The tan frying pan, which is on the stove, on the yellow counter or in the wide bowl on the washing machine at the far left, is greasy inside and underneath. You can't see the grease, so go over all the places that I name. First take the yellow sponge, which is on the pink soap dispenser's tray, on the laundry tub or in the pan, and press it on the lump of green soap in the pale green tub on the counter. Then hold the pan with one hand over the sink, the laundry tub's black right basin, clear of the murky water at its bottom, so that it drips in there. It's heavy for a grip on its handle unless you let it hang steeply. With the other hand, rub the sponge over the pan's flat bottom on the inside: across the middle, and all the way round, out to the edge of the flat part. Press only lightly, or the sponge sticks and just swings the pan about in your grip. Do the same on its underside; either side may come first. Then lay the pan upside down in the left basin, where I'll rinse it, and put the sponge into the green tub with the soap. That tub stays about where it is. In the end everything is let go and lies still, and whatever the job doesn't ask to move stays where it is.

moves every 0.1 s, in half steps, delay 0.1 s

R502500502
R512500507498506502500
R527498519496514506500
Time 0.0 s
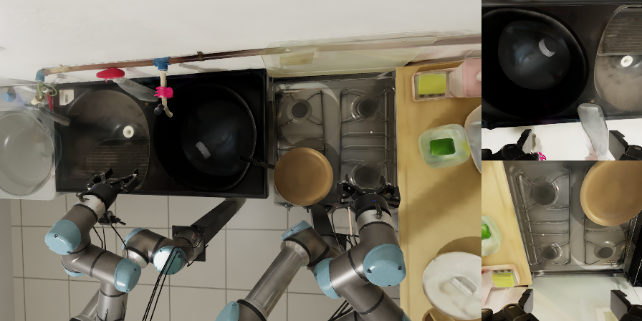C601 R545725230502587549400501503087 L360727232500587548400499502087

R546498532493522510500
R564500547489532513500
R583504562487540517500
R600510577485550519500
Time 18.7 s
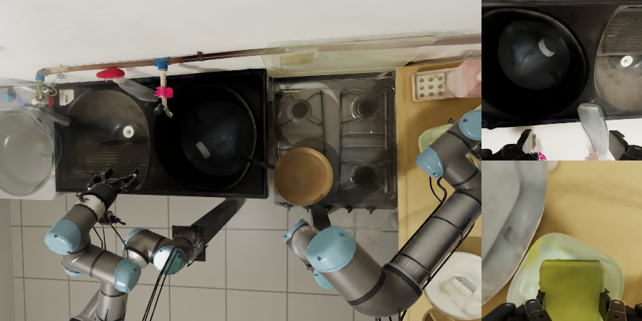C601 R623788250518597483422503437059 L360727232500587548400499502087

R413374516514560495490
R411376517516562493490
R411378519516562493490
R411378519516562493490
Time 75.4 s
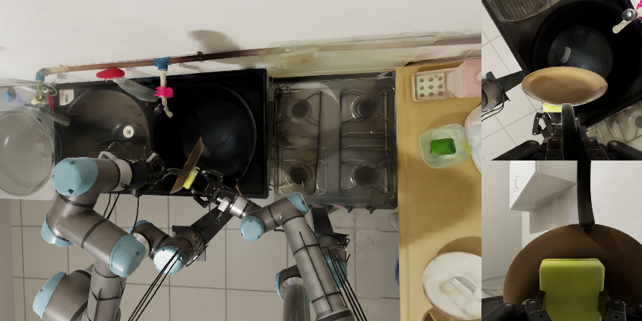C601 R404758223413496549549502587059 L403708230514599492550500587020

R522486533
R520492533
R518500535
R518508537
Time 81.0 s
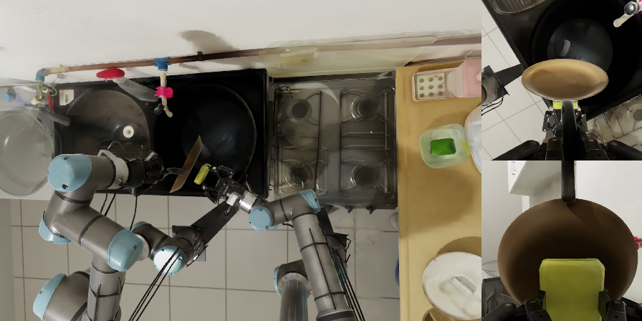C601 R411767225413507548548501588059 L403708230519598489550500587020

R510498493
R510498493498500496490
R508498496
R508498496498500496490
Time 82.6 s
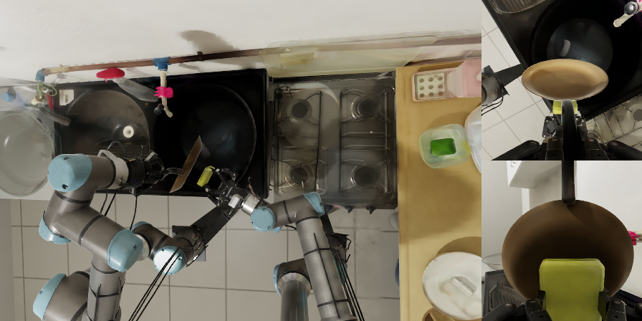C601 R415766223413512548548501588059 L403708230519598489550500587020

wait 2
L492500502498496498490
L473502511500484498490
L439502523500466498490
L398502535502442498490
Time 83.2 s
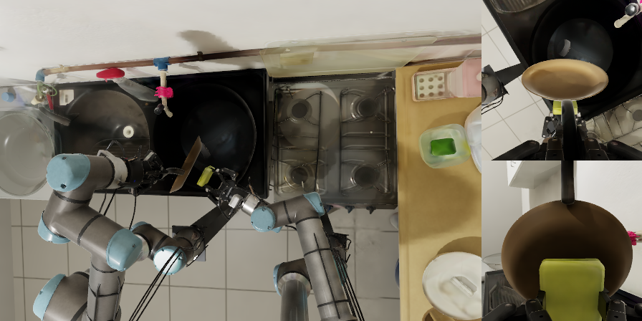C601 R415766223413512548548501588059 L402708230520597490548500588020

L354504544502418498490
L312502546504396498490
L274502540504376496490
L241502525506360494490
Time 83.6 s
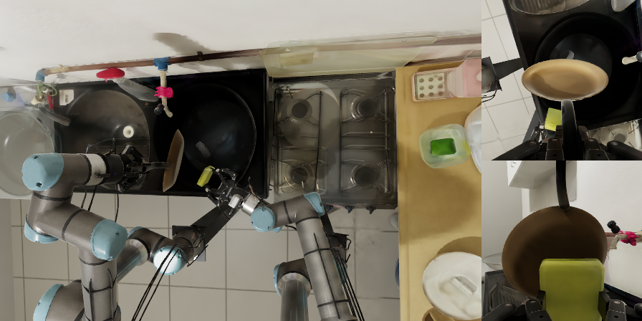C601 R415766223413512548548501588059 L386708235523597497519499598020

L292502513504390496490
L275500494506382494490
L262500472506376492490
L237500449507362490490
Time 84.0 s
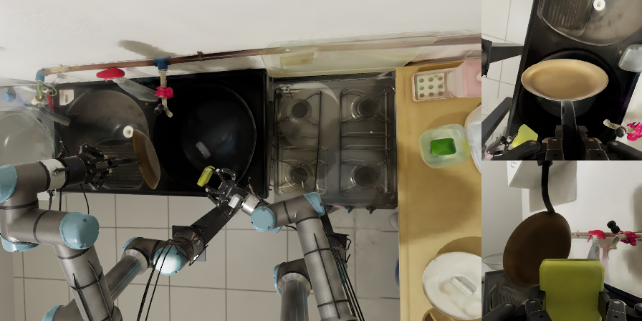C601 R415766223413512548548501588058 L359708238523597511468497595020

L289500451506390492490
L284498431508386492490
L289498413510384491490
L284496395509380490490
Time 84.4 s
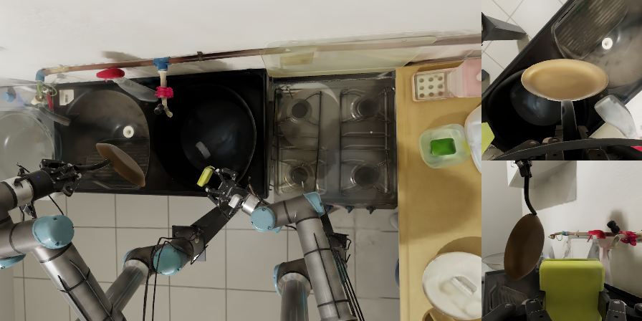C601 R415766223413512548548501588058 L331708232517595524425497567020

L292496383511380489490
L316496381510392491490
L350496392510410491490
L392498415508432494490
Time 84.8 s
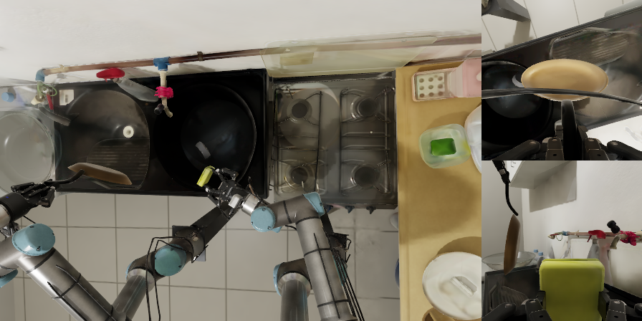C601 R415766223413512548548501588058 L306708219507594534403498524020

L431498441506456496490
L460500466504474498490
L481500481502488500490
L491500490
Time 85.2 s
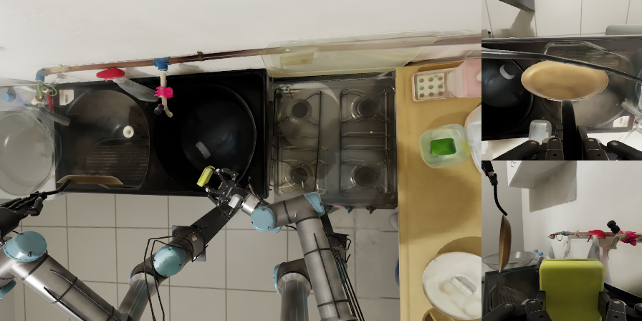C601 R415766223413512548548501588058 L296708211501593538400500502020

L496500496
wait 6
L495508510
L478528539
L454564580
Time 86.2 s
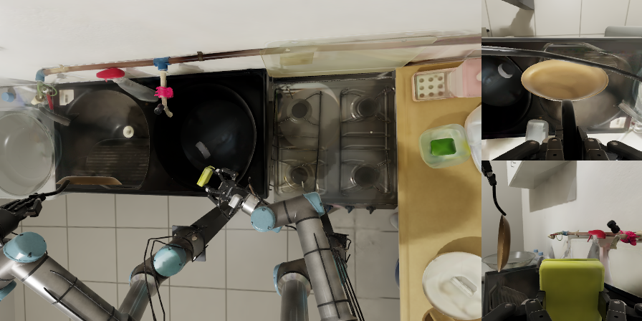C601 R415766223413512548548501588058 L294708211500593538400500500020

L428608628
L409654669
L425632642
L420666660
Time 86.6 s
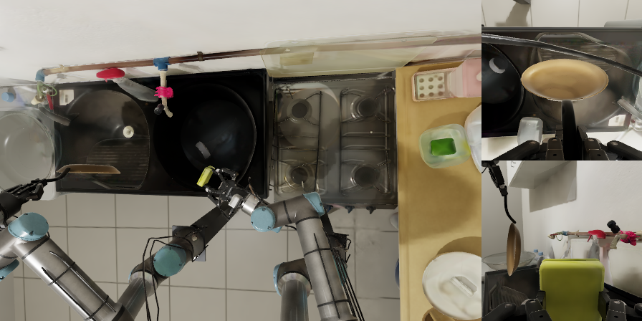C601 R415766223413512548548501588058 L287718224500593538400500500020

L421698670
L439664637
L441696647
L449718645
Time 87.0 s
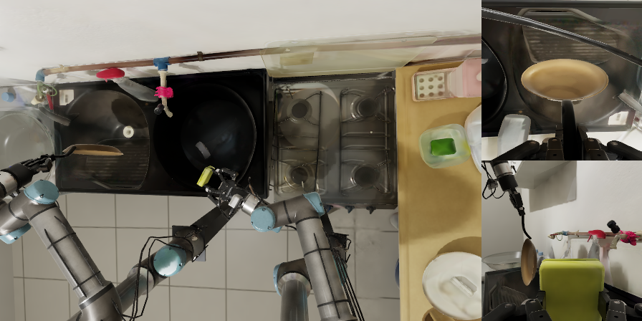C601 R415766223413512548548501588058 L278739243500593538400500500020

L462676614
L468692612
L477688599
L482680587
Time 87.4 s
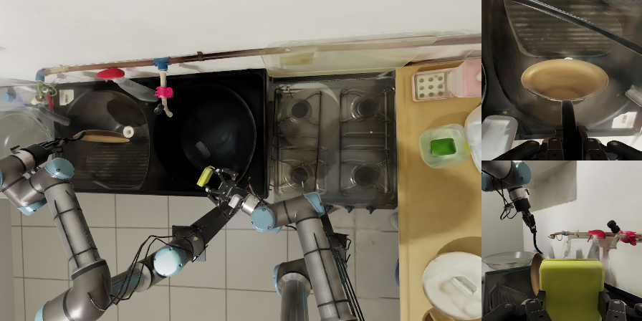C601 R415766223413512548548501588058 L272761258500593538400500500020

L490650569
L494604544
L497564526
L501534514
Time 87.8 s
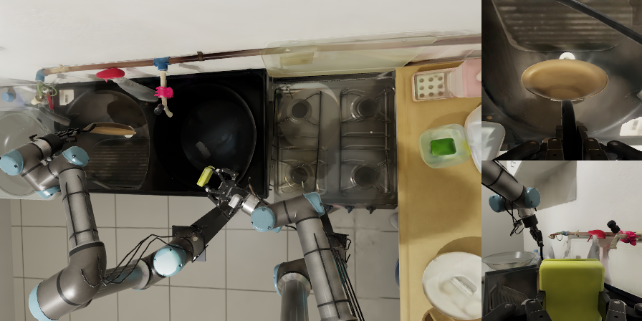C601 R415766223413512548548501588058 L270780267500593538400500500020

L500518506
L500508502
hold
hold
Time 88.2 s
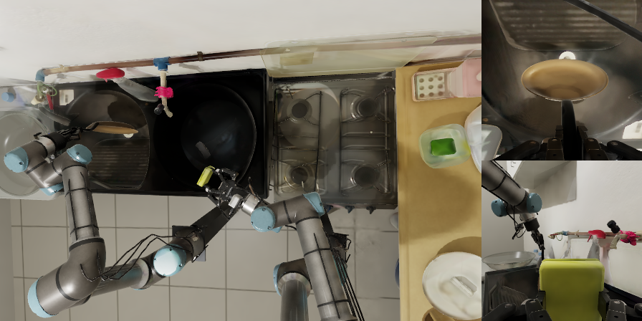C601 R415766223413512548548501588058 L270783268500593538400500500020

L500494498
L500494498
L500494498
L500494498
L500494500
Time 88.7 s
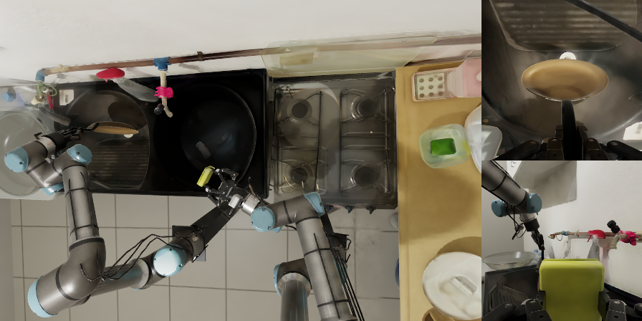C601 R415766223413512548548501588058 L270784268500593537400500500020

L500496500
hold
hold
hold
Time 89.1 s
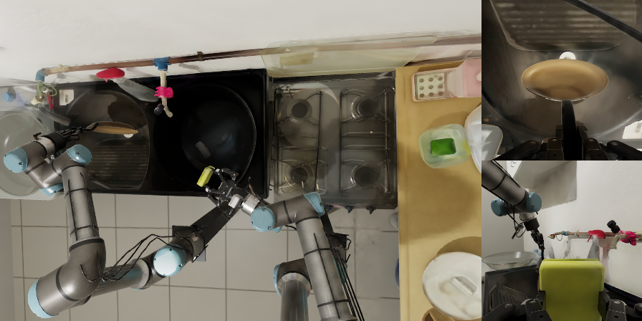C601 R415766223413512548548501588058 L270783268500593538400500500020

hold
L495506484
L485516439502500498490
L475530373504500498490
L474548303508500498490
L479560247512500497490
L489552290510500499490
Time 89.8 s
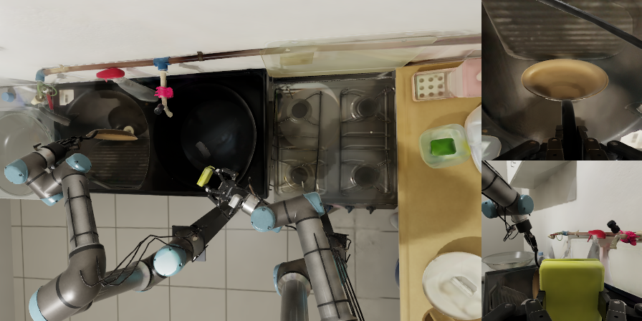C601 R415766223413512548548501588058 L268786255500592539400500500020

L504558273512500499490
L523558277512500501490
L533558284512500501490
L535548320510500501490
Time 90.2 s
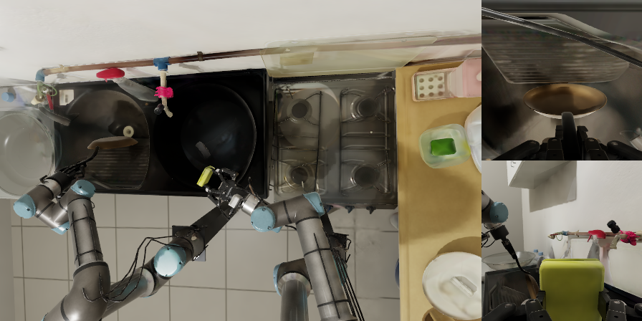C601 R415766223413512548548501588058 L267792227501590544400500500020

L528534374506500502490
L520522425
L512512459
L507508480
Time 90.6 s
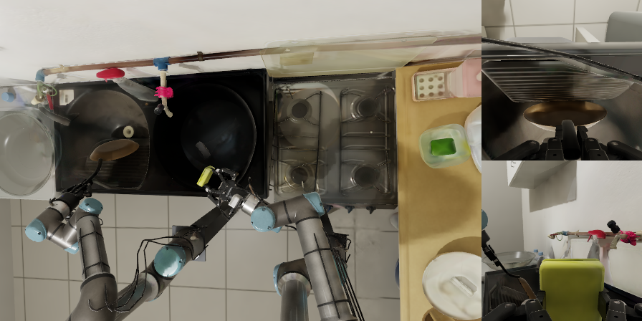C601 R415766223413512548548501588058 L270796210500588547400500500020

L503506490
L504504496
L502504498
hold
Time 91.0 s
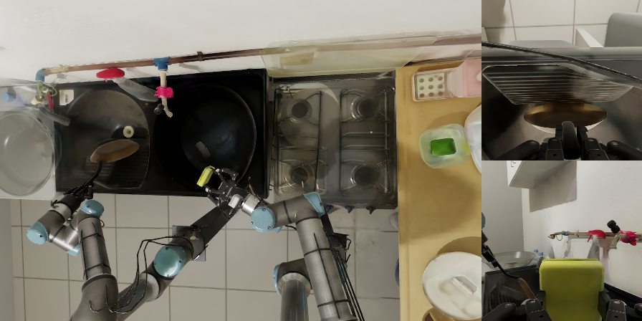C601 R415766223413512548548501588058 L271797208500588547400499500020

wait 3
L498510494
L497520488
L495530482500502500490
L493536478
L493540476500504500490
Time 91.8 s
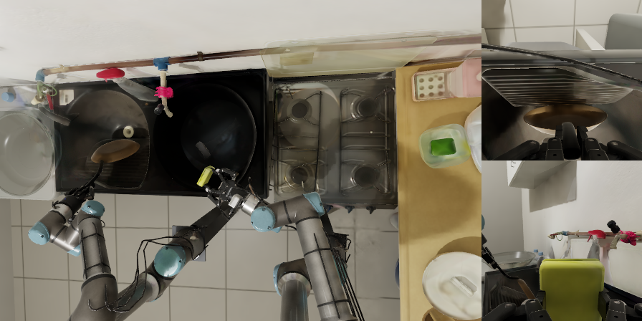C601 R415766223413512548548501588058 L271799207500588547400500500020

L493542476
L493542476
L495536480500504500490
L493538484
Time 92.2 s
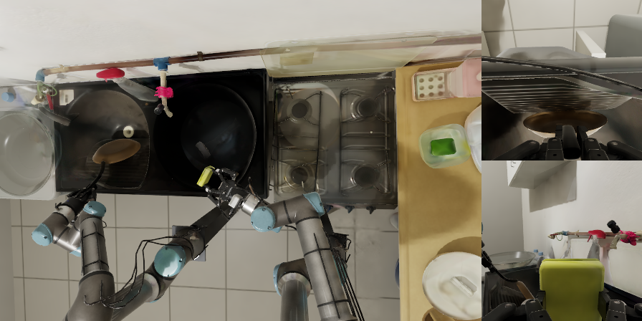C601 R415766223413512548548501588058 L270804204501588547400500502020

L491540488500506500490
L490542491
L488546493500506500490
L488546493500506500490
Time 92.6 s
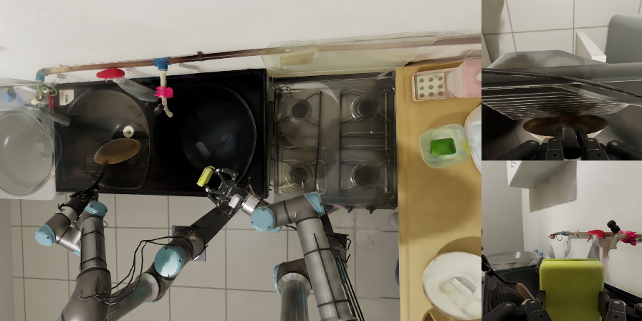C601 R415766223413512548548501588058 L269809203501588547400500504020

L488548495500506500490
L488546495500506500490
L486544505500508500490
L485540513500508500490
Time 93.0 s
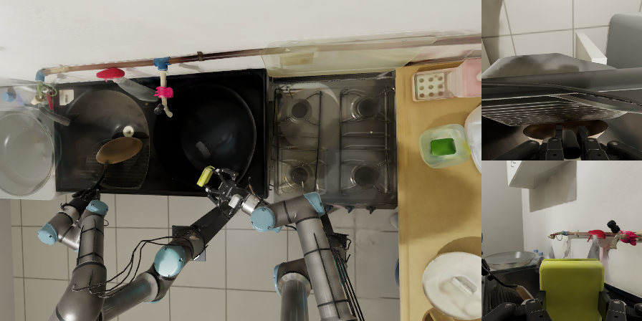C601 R415766223413512548548501588058 L268814202503588547400500506020

L485536523500508500490
L483536527500508500490
L484534531500508500490
L484534533500510500490
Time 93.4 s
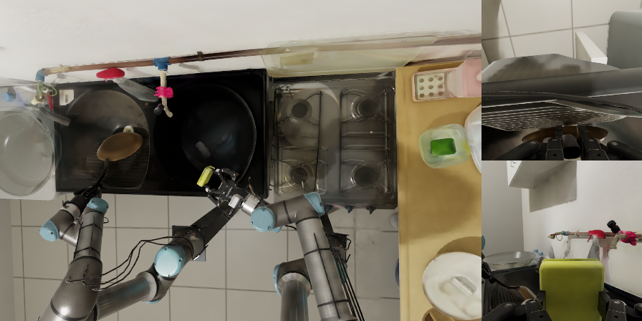C601 R415766223413512548548501588058 L266819204504588547400500509020

L484532533500510500490
L485528529500508500490
L487526527500508500490
L487524525500506500490
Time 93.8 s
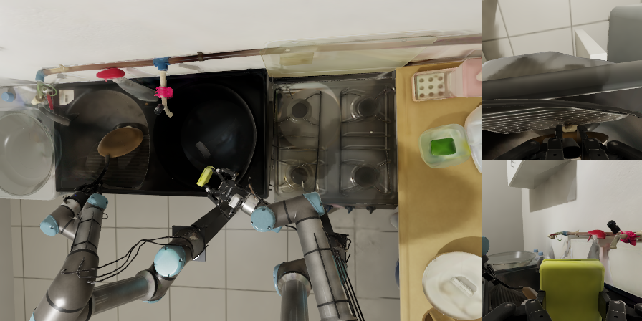C601 R415766223413512548548501588058 L264822207506588546401500513020

L489522525
L489520523500506500490
L491520520
L491518518
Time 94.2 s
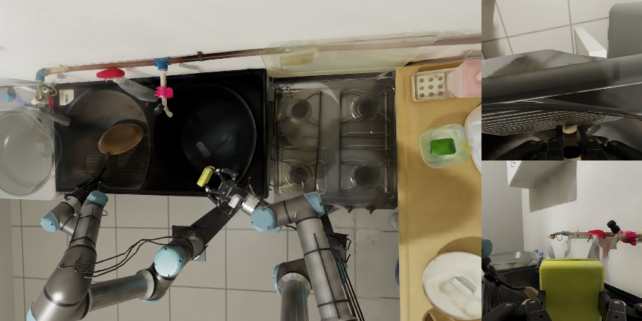C601 R415766223413512548548501588058 L263826210507588546401500515020

L493516518500504500490
L493514516
L493512514500504500490
L493512514
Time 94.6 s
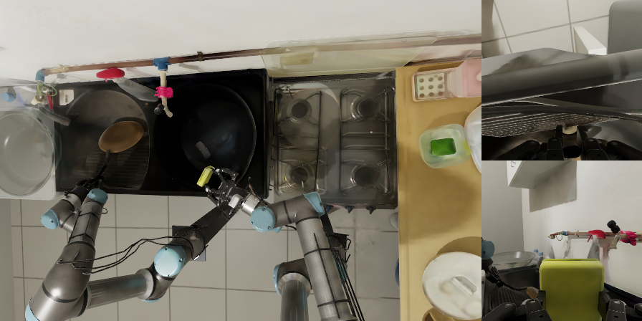C601 R415766223413512548548501588058 L262828212508588546401500517020

L495510512
L495510512500504500490
L497508510
L497508510
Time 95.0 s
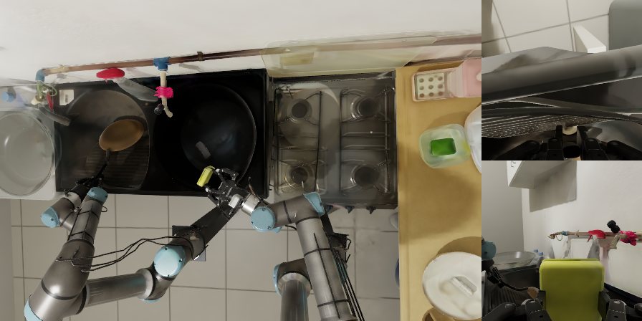C601 R415766223413512548548501588058 L261829213509588546402500518020

L496506508
L496506508
L496506508
L496506508502502500490
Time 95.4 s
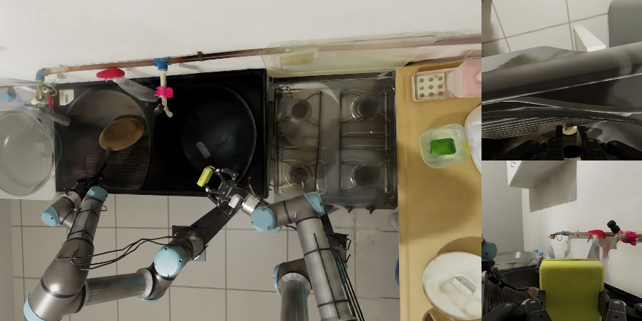C601 R415766223413512548548501588058 L261830214509588546402500519020

L496506508
L496506508
L496504506
L496504506500502500490
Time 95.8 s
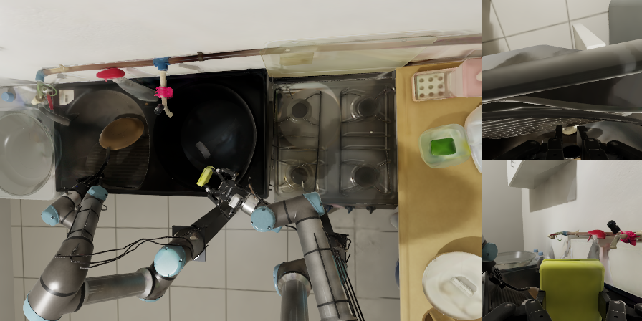C601 R415766223413512548548501588058 L260831215509588546402500519020

L496504506
L496506506
L498504506
L498504504
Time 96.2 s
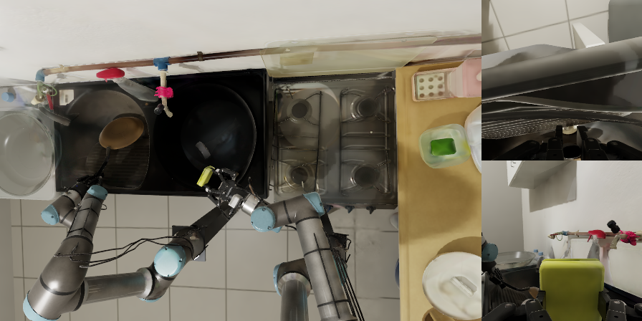C601 R415766223413512548548501588058 L260831216510588546402500520020

hold
hold
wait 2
L500500500500502500531
L500500500500502500531
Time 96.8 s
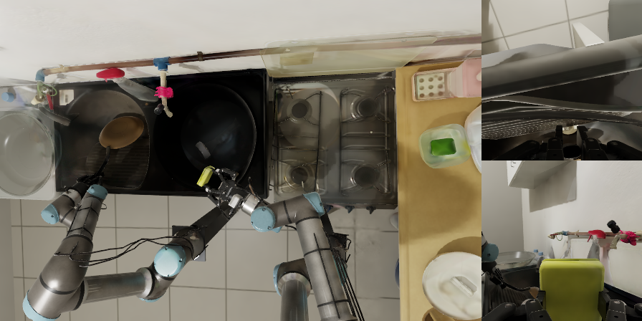C601 R415766223413512548548501588058 L260831216510588546402500520020

L500500500500502500531
L500500500500500500531
L500500500500500500523
L500500500500500500508
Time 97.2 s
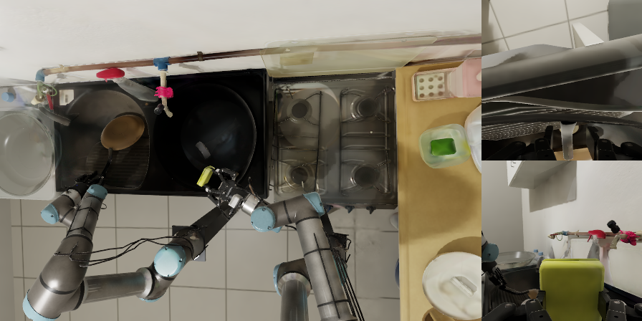C601 R415766223413512548548501588058 L260832216510588546402500521046

hold
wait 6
L497462482
L494424466
L492382462
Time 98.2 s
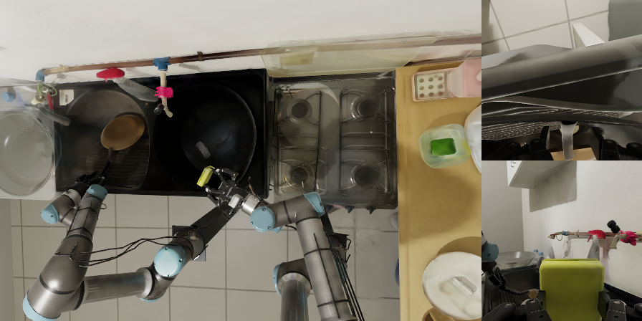C601 R415766223413512548548501588058 L260831216510588546402501521050

L492354464
L495338472
L495330478
L497326482
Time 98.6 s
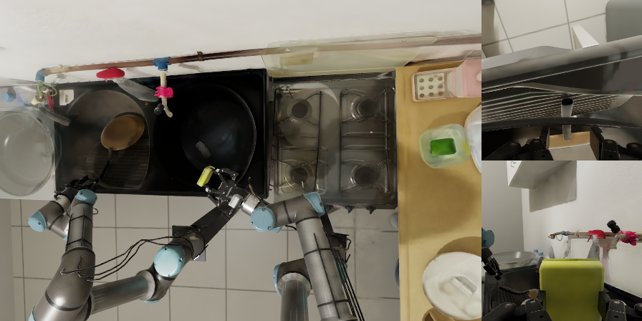C601 R415766223413512548548501588058 L259815212510588546402501521050

L497324484
L499366488
L500408492
L500446494
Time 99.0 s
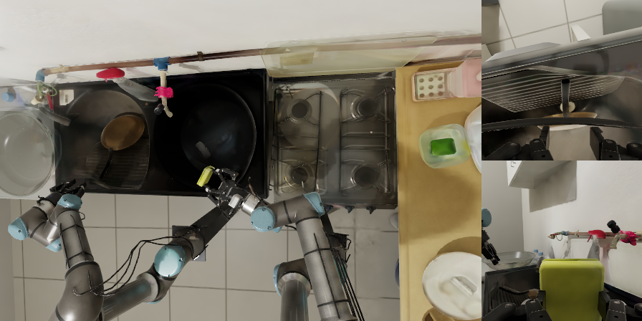C601 R415766223413512548548501588058 L258796210510588546402501521050

L500472496
L500486498
L500492498
L500496500
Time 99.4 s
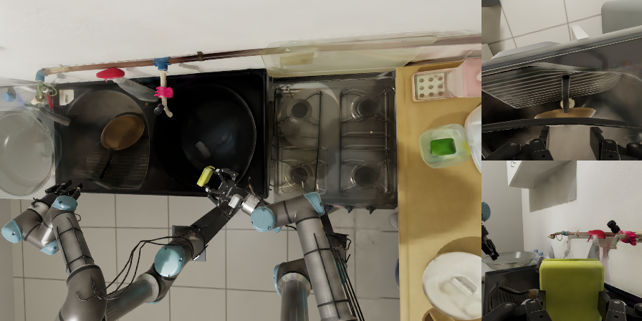C601 R415766223413512548548501588058 L258791209510588546402501521050

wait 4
R500498502
R500490506504498500490
R499480514508496502490
R497466524516490503490
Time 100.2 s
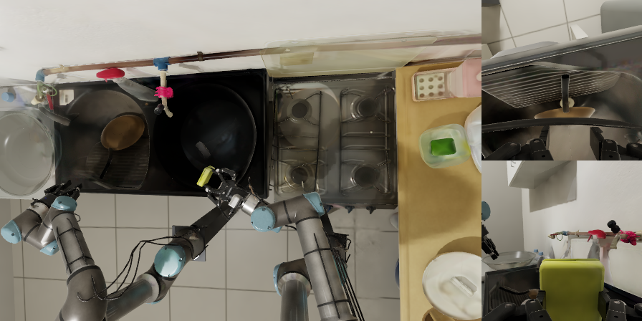C601 R415766223413512548548501588058 L258791209510588546402500521050

R498452534522486505490
R500440544530482504490
R507430550538478504490
R513422555544476504490
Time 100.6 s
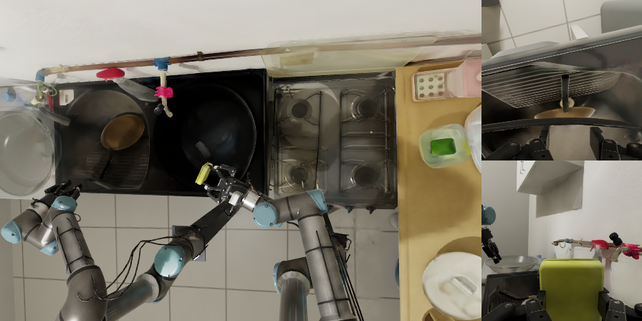C601 R414761226410507544543495590058 L258791209510588546402500521050

R523418559552472501490
R533418562558468499490
R547424564566466495490
R563432563571464488490
